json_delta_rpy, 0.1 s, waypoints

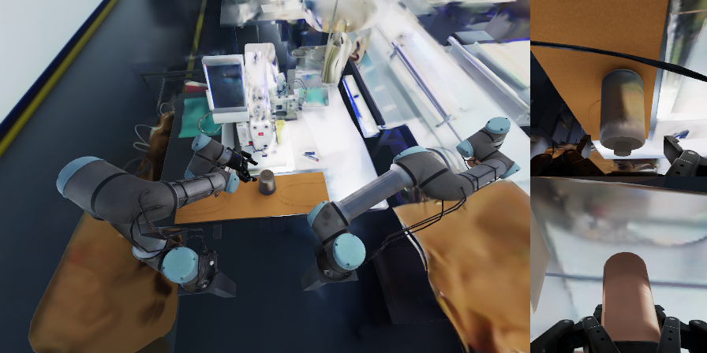R 461 -1208 84, 6 -57 -82, 99 11 0, 62. L 409 16 158, -8 -71 -70, 99 -10 0, 87. Camera -171 -9 1056, 52 -1 -85, -7 -100 -3

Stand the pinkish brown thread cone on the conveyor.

{"right": {"position": {"x": -1.3, "y": 0.7, "z": -40.9}, "rotation": {"roll": 0.2, "pitch": -0.2, "yaw": 0.0}, "grip": 0.26}, "left": {"position": {"x": -9.1, "y": -47.9, "z": -49.4}, "rotation": {"roll": 0.0, "pitch": 0.0, "yaw": -0.1}}}
